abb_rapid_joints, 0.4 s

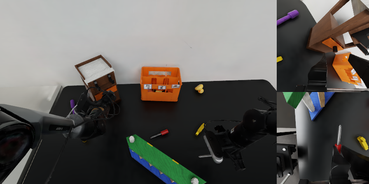R joints 11 90 -33 16 36 -98, 200 -225 71, -5 15 -99, 100 9 -3, 16. L joints -25 107 -39 -41 -39 -38, 419 195 129, 87 1 -50, 41 -57 71, 67. Camera 27 36 628, 65 3 -76, -1 -100 -4
T_ROB_R: MoveAbsJ [11.5,89.8,-32.6,15.7,36.2,-98.2], vmax, fine, tool0;
T_ROB_R: g_MoveTo 15.8;
T_ROB_L: MoveAbsJ [-24.8,106.8,-38.6,-40.7,-38.7,-38.4], vmax, fine, tool0;
T_ROB_L: g_MoveTo 67.2;

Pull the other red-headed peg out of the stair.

T_ROB_R: MoveAbsJ [6.7,99.5,-35.5,18.7,27.8,-101.3], vmax, fine, tool0;
T_ROB_R: g_MoveTo 11.9;
T_ROB_L: g_MoveTo 68.2;
